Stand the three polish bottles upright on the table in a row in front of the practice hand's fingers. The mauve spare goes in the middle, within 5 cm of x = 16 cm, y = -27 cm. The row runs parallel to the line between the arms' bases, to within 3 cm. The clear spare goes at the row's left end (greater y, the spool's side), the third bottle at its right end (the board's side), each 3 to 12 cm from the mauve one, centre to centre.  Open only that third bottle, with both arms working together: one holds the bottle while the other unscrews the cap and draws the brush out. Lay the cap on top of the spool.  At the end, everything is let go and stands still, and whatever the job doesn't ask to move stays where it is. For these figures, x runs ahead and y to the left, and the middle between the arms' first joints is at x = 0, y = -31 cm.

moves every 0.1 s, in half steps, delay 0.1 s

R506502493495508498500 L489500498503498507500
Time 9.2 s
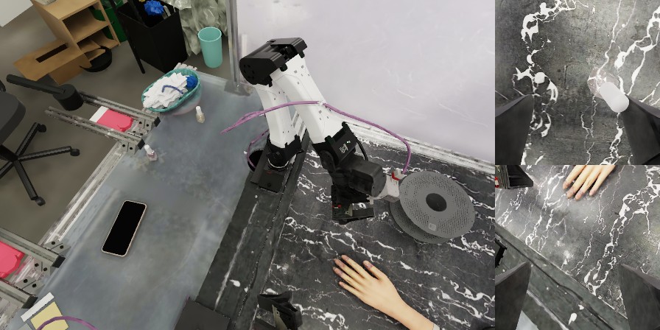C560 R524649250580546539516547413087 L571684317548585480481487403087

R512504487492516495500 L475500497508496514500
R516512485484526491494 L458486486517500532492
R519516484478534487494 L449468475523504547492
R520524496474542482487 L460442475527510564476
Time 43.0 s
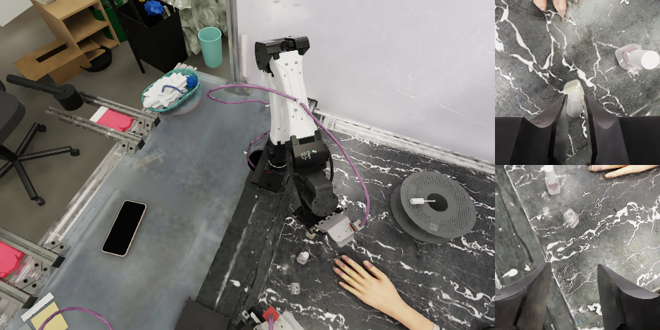C560 R515655249563550559569500427045 L546680299534579448416501446016

hold
hold
hold
hold
hold
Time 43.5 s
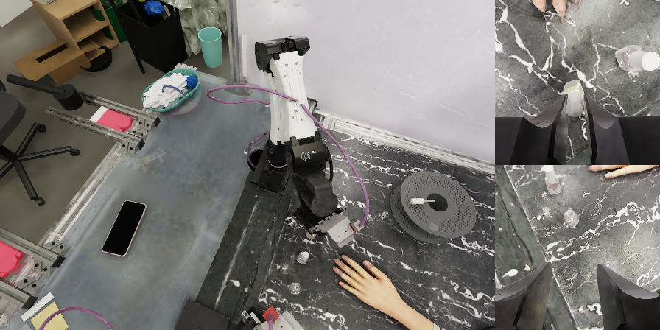C560 R515655249563550559569500427045 L546680298534578447416501446016

hold
hold
hold
L498500501500498500538
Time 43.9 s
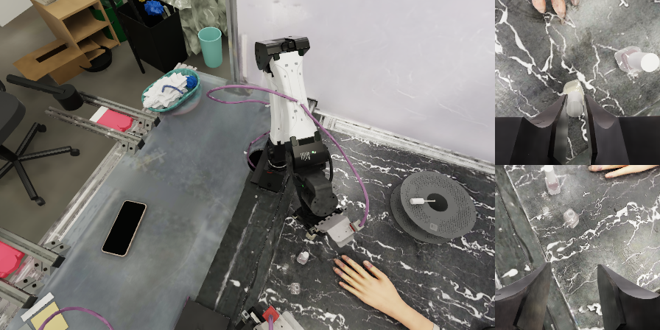C560 R515655249563550559569500427045 L546680298534578447416500446016

L498500501500498500538
L500500500500498500532
hold
hold
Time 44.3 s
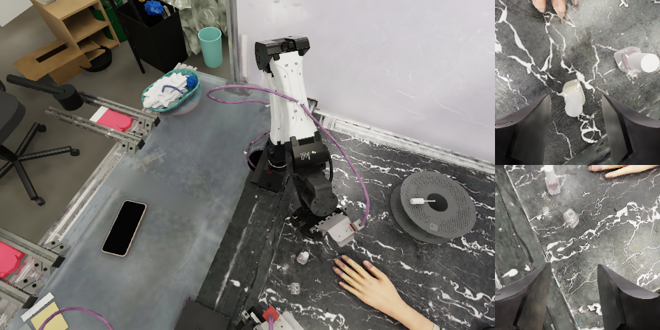C560 R515655249563550559569500427045 L546680298534578447416500445052

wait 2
L497496514506500500500
L494494528511500502500
L487470544519500503500
L484444551520500503500
L485404555514502503500
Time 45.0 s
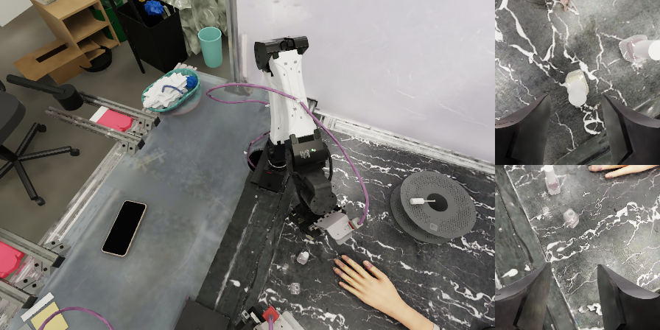C560 R515655249563550559569500427046 L545679302533581451416501445052

L488380563509504501500
L498386565504504500500
L501400562503504501500
L509430544502502499500
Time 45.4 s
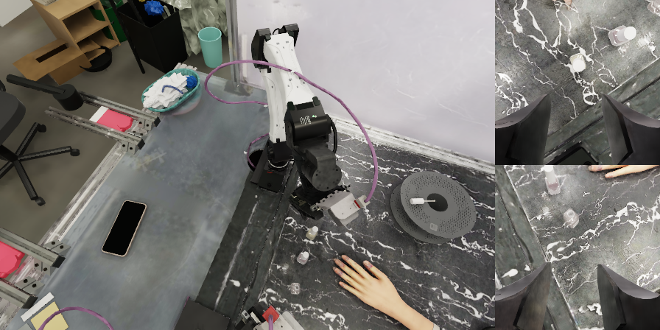C560 R515655249563550559569500427046 L544661306533578448416499446052

L508448527501500497500
L503468514
L501480508
L503484507
